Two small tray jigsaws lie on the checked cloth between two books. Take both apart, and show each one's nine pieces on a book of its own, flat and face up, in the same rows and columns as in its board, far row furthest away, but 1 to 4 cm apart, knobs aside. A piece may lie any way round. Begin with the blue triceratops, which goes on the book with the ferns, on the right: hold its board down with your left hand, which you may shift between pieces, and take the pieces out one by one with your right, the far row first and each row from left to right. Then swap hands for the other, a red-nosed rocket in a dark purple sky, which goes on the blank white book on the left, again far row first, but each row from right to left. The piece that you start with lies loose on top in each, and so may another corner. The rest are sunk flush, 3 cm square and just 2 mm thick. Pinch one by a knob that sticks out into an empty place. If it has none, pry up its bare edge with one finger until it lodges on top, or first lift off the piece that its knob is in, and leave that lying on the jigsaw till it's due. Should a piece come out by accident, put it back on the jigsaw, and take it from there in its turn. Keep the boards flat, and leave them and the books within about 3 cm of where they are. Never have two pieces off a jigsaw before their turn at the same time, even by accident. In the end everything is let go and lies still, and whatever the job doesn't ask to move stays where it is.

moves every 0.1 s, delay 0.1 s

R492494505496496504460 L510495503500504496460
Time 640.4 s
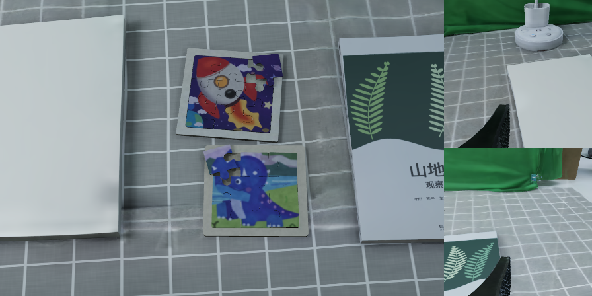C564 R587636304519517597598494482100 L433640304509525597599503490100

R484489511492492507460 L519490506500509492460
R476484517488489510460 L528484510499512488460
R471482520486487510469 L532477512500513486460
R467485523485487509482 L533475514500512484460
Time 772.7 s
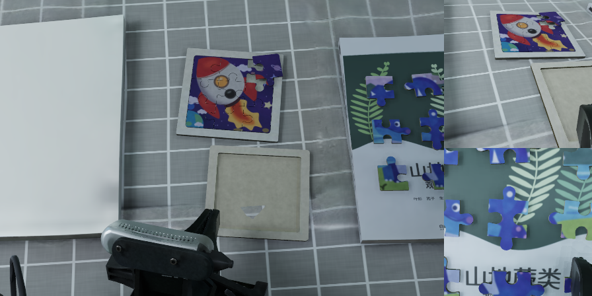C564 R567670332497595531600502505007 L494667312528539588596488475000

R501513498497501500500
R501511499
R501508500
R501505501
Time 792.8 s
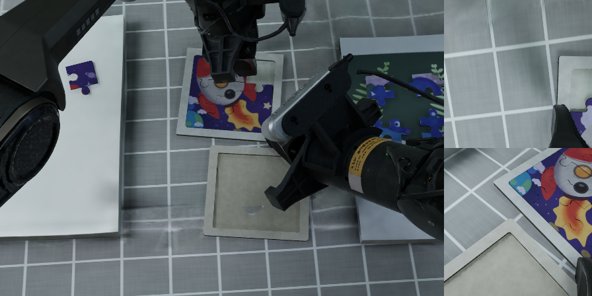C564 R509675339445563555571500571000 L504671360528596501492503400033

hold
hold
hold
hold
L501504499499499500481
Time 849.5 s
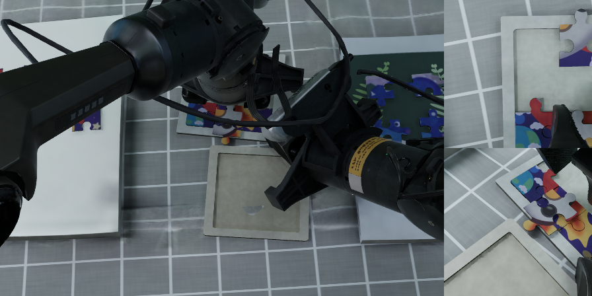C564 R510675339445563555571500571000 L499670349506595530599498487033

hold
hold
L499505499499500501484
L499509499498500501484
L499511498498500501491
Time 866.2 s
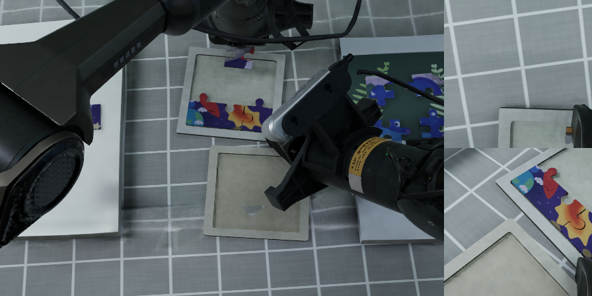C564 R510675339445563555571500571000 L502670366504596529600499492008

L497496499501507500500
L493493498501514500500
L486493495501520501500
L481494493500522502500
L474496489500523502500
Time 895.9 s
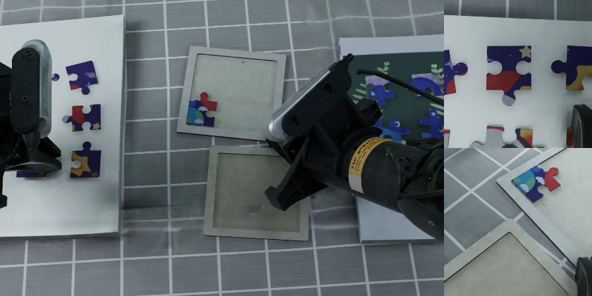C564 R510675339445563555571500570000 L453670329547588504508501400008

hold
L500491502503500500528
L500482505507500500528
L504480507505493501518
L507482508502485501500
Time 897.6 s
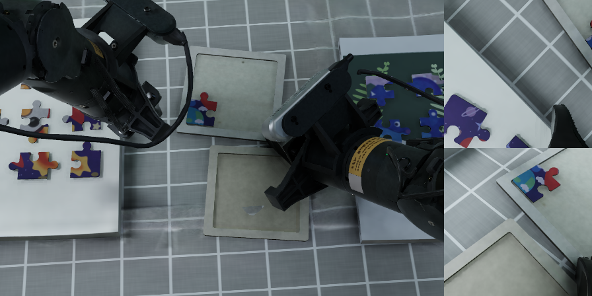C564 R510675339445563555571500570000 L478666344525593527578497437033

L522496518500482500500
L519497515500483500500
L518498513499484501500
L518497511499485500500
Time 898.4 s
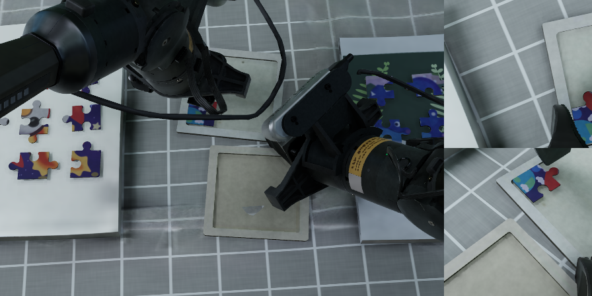C564 R510675339445563555571500570000 L489669351512595530596497471033

L508498506500490500500
L507499505500490500500
L507500505500489500500
L507500505500489500500
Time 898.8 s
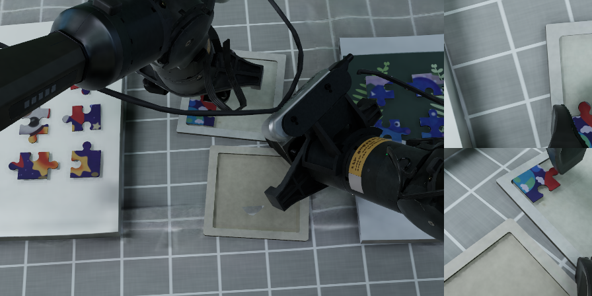C564 R510675339445563555571500570000 L490671351508595529598497481033

L506498504501493500500
L504495504501496500500
L504493504
L503492504
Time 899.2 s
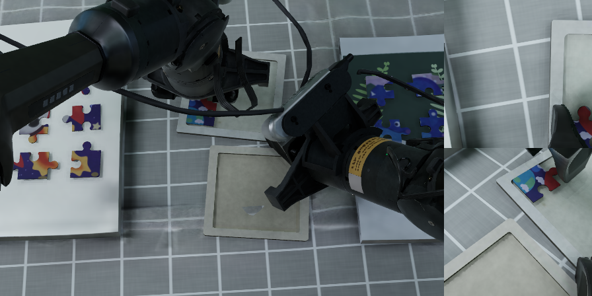C564 R510675339445563555571500570000 L491672352505596528599498489033

L503493503
L503493503
L503494503
L502495502
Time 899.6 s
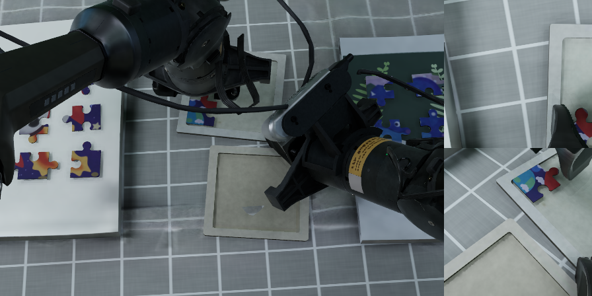C564 R510675339445563555571500570000 L492671352505595529599498490033

L501497501
L500498500
hold
hold
L500503499500500501481
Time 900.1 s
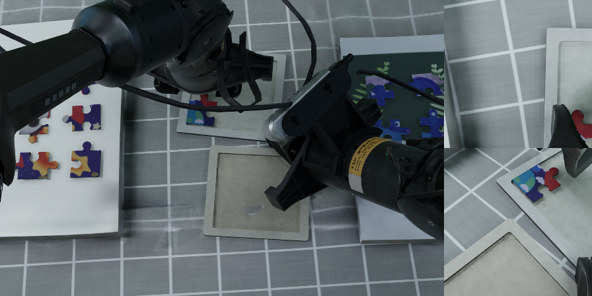C564 R510675339445563555571500570000 L492671352505595530599498489033

L499507499499500501481
L499509498498500501489
L498512498498500502500
L498514498497501502500
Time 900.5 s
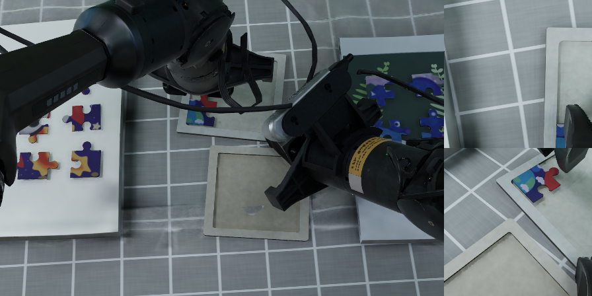C564 R510675339445563555571500570000 L492672352504595529599499489017

L498514498497500502500
L498513498497500502500
L498510498
L499507499
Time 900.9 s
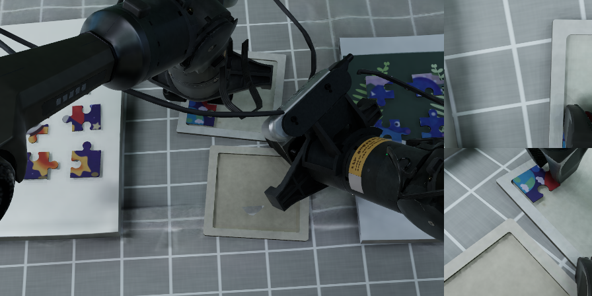C564 R510675339445563555571500570000 L491675352503596527599500489017

L499505499
L499504499
L499504499
L499504499
L499504499
L500503500
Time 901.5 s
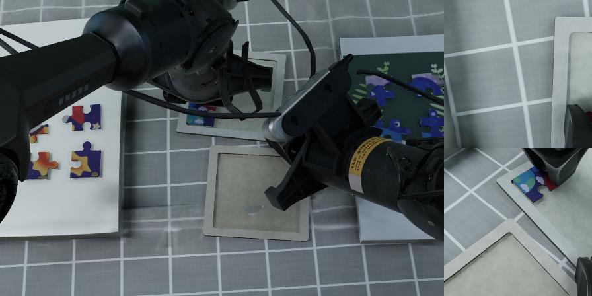C564 R510675339445563555571500570000 L491676352502596527599501489017

hold
hold
hold
hold
L499500500500500500490
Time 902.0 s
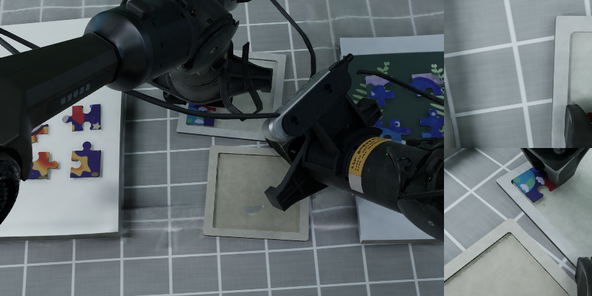C564 R510675339445563555571500570000 L491676352502596527599501489017

L499500500500500500490
hold
hold
L500496500501501499500
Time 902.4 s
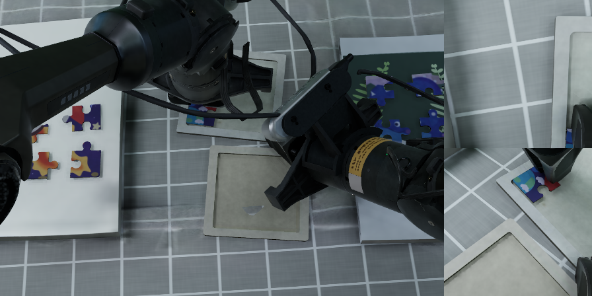C564 R510675339445563555571500570000 L491676352502596527599501489008

L501492501502500499500
L502484502503500497500
L503476504505500496500
L502479503505500497500
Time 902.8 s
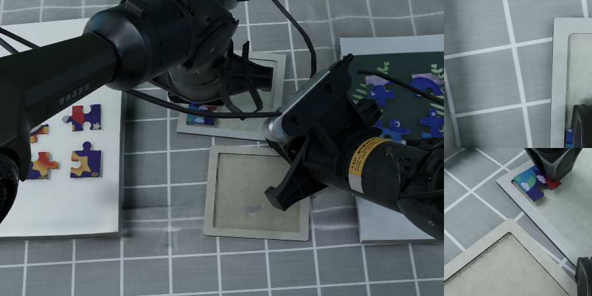C564 R510675339445563555571500570000 L492674352504596528599500489008

L501486502503500498500
L500492501
L500494501
L500494501
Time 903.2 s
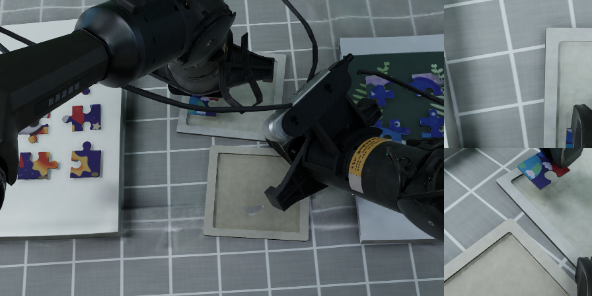C564 R510675339445563555571500570000 L492671352505595530599498489008

L500494501
L500495500
L500497500
hold
hold
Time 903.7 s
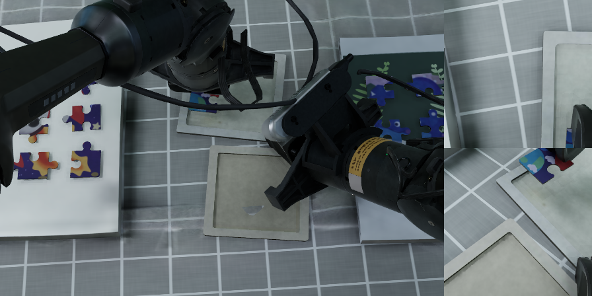C564 R510675339445563555571500570000 L492670353505595531599498489008

hold
L486495496500498500500
L473488493500496500500
L476488495500496500500
R500498500 L473492494501497500500
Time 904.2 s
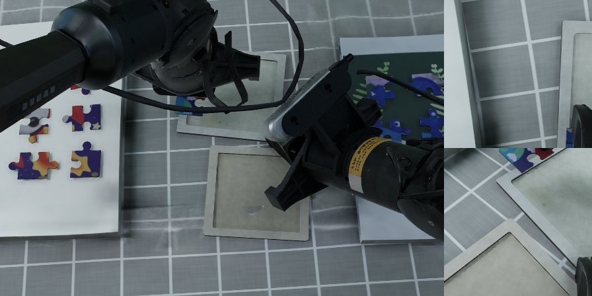C564 R510675339445563555571500570000 L487668351504595530600498492008

R499497501500500501500 L468496491500497500500
R499495501 L462497488
R499495501 L474497493
R499491502502499501500 L474497493501499499500
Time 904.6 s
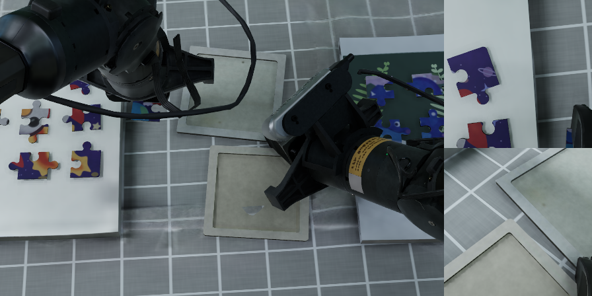C564 R510675339445564555571501570000 L474665347502595530600499496008

R498486503504499502500 L471498492501498499500
R497482504505499503500 L465499489
R496482505505500503500 L475499493
R495477507506500504500 L475500493501499500500
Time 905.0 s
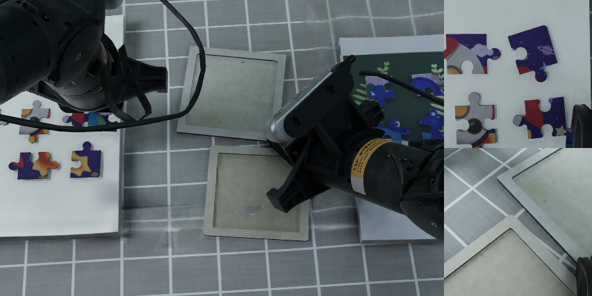C564 R510675338446564554571501570000 L465665344502595530600499498008

R493472508507499505500 L470500492501498499500
R492468509508499506500 L464501489
R493472508507499506500 L474501493501499499500
R494478507506500505500 L475501493501499500500
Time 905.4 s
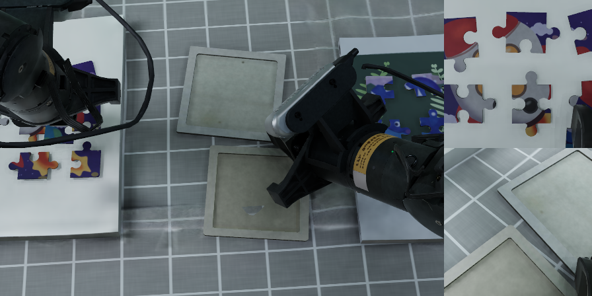C564 R510671339445562556571500570000 L452665340501595530600499501008

R494482507505500504500 L471502492501498500500
R495483507505500504500 L466503490
R494483506505499504500 L474503493501498499500
R494483506505500504500 L480504494501498499500
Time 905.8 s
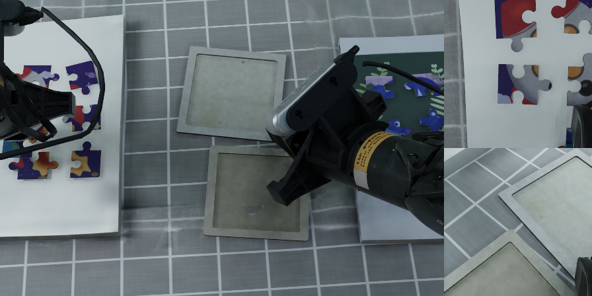C564 R510670339444561556571499571000 L442665337500595530600499504008

R495485506504500504500 L483505495
R495489505503499503500 L483506495501498500500
R496492504503499503500 L485506496
R497494503 L488505497
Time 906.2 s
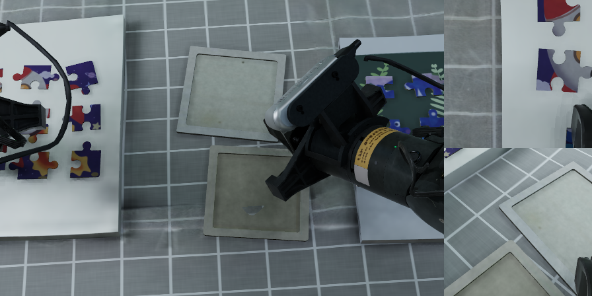C564 R509668340443558558571499571000 L436667334499595530600499507008

R499497502 L491504499501499500500
L495502500
L498504501500499500500
L500506500499500500500
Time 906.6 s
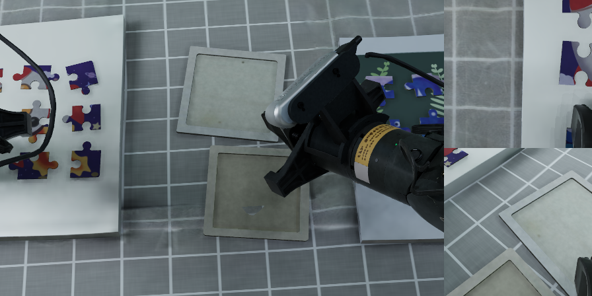C564 R509667341442557559571499571000 L434668334499595530600499507008

L500508500498500500500
L500511499497500500500
L500510499497500500500
L500508500
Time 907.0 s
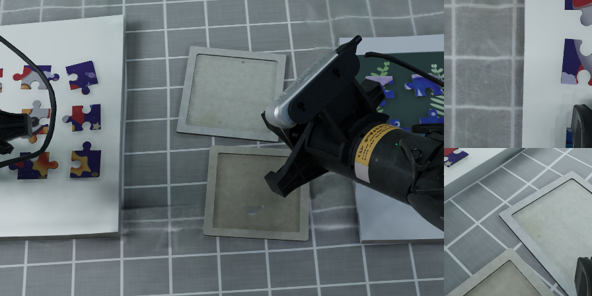C564 R508667341442557558570499571000 L434669333499596529600499508008

L500506500
L500506500
L501505500
L501505500
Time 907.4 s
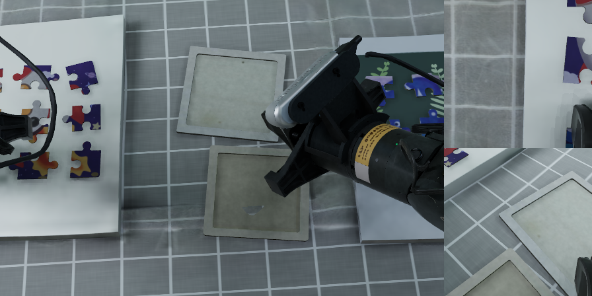C564 R508667341442557558570499571000 L434670333498596528600499508008

L501504500
L501503501
L500501500
hold
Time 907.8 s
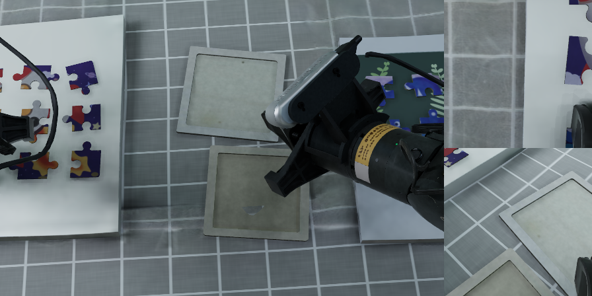C564 R508667341442557558570499571000 L434671333499596527600499508008

hold
hold
R508486505501503500520 L500491503503500499513
R517472509503506500520 L501482505507500499513
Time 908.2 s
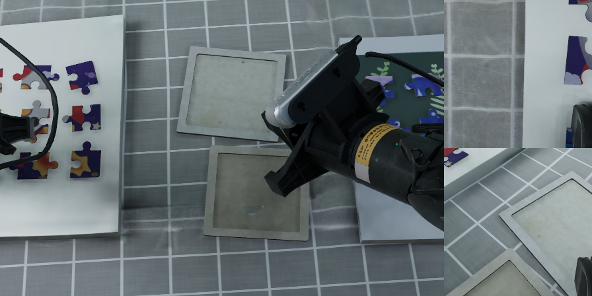C564 R509666341442556559571499571007 L434671333499596527600499507011

R526466511504509500513 L500478504508500499508
R531469509503510499500 L499477503508500500500
R535473507502511498500 L498480502507500500500
R526486503500508498500 L498486501505500500500
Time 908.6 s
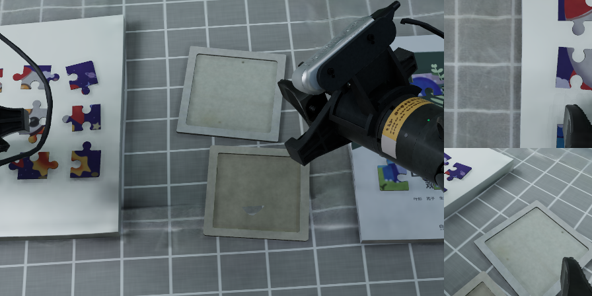C564 R517652346447551568577496563020 L434665334500594535600498507018

R534484501499510498500 L494479498507499500500
R545477500499513498500 L491470495511499501500
R556471496499517498500 L489463491514499501500
R560471493499518498500 L488462489514499501500
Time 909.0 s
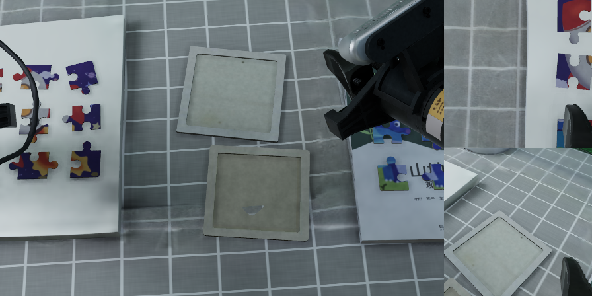C564 R529642347457549576585494553020 L432657333499590544600497508018

R554478488498516498500 L488468488513499502500
R548485485497514499500 L490472488511499502500
R542488484497512499500 L491476488510498502500
R528496487496508499500 L494483492507499501500
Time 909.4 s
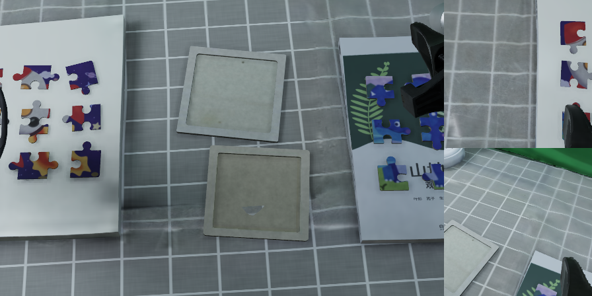C564 R544633345469548582592493539020 L429649330498584555600497509018

R527497485496508500500 L494485491506499502500
R531496481496510500500 L493484489507499502500
R536493477496512501500 L492481487509499503500
R525498482496509501500 L493486490506499502500
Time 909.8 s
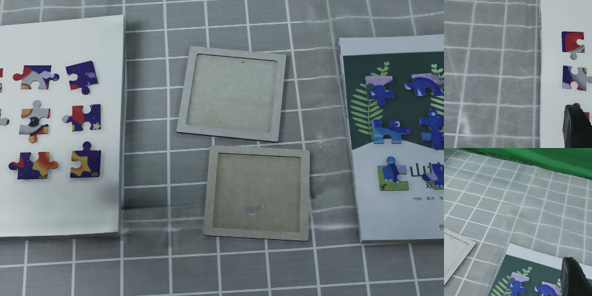C564 R556628340478548585596494528020 L427643326496578562599497511018

R525501480496508500500 L493486490506499503500
R529501475496509500500 L493485488507499503500
R534499470496511500500 L492484485508499503500
R523503478496508500500 L493489489506499503500
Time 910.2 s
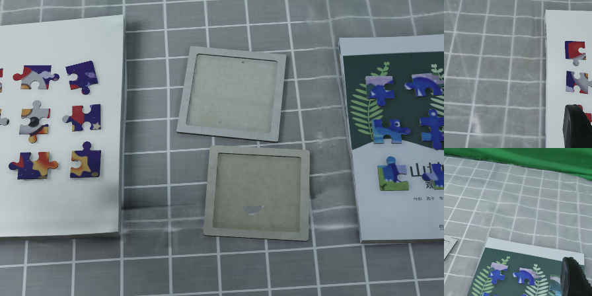C564 R565625333487548587598495517020 L425639323493572569599498512018

R521506475495508502500 L494490488506499503500
R522507472495509503500 L494490487506499503500
R523507469495509502500 L494489486507499503500
R518508473495508502500 L494490488506499503500
